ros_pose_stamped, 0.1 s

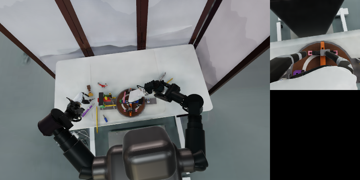R 345 20 139, -51 4 -86, 9 100 -1, 35, tips -31 128 185, -37 178 193, -34 130 137, -57 133 135, -75 133 133. L 441 328 115, 22 -65 -73, 89 44 -13, 26, tips 47 128 182, 54 170 190, 48 129 136, 70 130 131, 89 132 128. Camera 40 19 1244, 36 -2 -93, -8 -100 -2
right_pose: {position: {x: 0.3449, y: 0.0200, z: 0.1386}, orientation: {x: -0.045, y: -0.963, z: -0.010, w: 0.267}}
right_gripper: {position: 0.0354}
right_thumb: {thumb_x: -0.0313, thumb_y: 0.1275, thumb_z: 0.1850}
right_index: {index_x: -0.0365, index_y: 0.1778, index_z: 0.1927}
right_middle: {middle_x: -0.0344, middle_y: 0.1303, middle_z: 0.1371}
right_ring: {ring_x: -0.0571, ring_y: 0.1326, ring_z: 0.1354}
right_little: {little_x: -0.0754, little_y: 0.1326, little_z: 0.1333}
left_pose: {position: {x: 0.4412, y: 0.3282, z: 0.1149}, orientation: {x: 0.471, y: 0.801, z: -0.243, w: 0.278}}
left_gripper: {position: 0.0261}
left_thumb: {thumb_x: 0.0473, thumb_y: 0.1284, thumb_z: 0.1816}
left_index: {index_x: 0.0539, index_y: 0.1703, index_z: 0.1896}
left_middle: {middle_x: 0.0479, middle_y: 0.1291, middle_z: 0.1356}
left_ring: {ring_x: 0.0696, ring_y: 0.1302, ring_z: 0.1311}
left_little: {little_x: 0.0886, little_y: 0.1321, little_z: 0.1281}

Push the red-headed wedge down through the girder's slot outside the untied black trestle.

right_gripper: {position: 0.0405}
right_thumb: {thumb_x: -0.0312, thumb_y: 0.1280, thumb_z: 0.1848}
right_index: {index_x: -0.0364, index_y: 0.1771, index_z: 0.1926}
left_pose: {position: {x: 0.4416, y: 0.3341, z: 0.1020}, orientation: {x: 0.479, y: 0.803, z: -0.231, w: 0.268}}
left_gripper: {position: 0.0270}
left_index: {index_x: 0.0539, index_y: 0.1699, index_z: 0.1895}
left_ring: {ring_x: 0.0695, ring_y: 0.1302, ring_z: 0.1309}
